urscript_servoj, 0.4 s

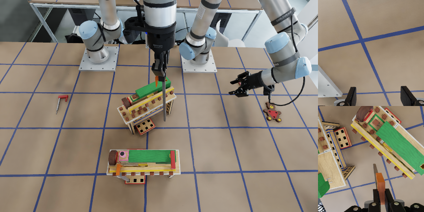R joints 118 -72 59 -89 -91 134, 533 57 423, 16 8 -98, -95 27 -13, 11. L joints -48 -96 -112 -93 81 -30, 368 471 146, -29 -45 -84, 94 -30 -16, 66. Camera 869 24 809, -50 5 -87, 2 100 4
servoj([2.0598, -1.2487, 1.0363, -1.5458, -1.5802, 2.3321]) # right
rq_move(223) # right
servoj([-0.8450, -1.6767, -1.9511, -1.6224, 1.4223, -0.5305]) # left
rq_move(64) # left

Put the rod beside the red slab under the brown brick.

servoj([2.0304, -1.2199, 0.9600, -1.4719, -1.5767, 2.4074]) # right
rq_move(254) # right
servoj([-0.7690, -1.6077, -2.0380, -1.5241, 1.4558, -0.5365]) # left
rq_move(66) # left
